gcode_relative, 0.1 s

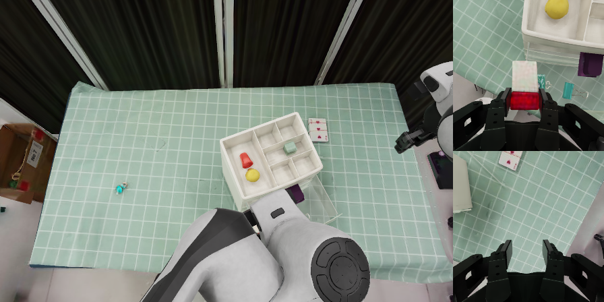R 490 -410 272, 0 0 -100, 41 -91 0, 41. L 278 -80 242, 22 12 -97, 50 -87 0, 35. Camera 202 -8 875, 39 3 -92, 5 -100 -2

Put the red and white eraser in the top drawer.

T2 G91 G1 X5.2 Y-6.6 Z-0.1 A0.4 B-0.2 C-1.3 S0.3
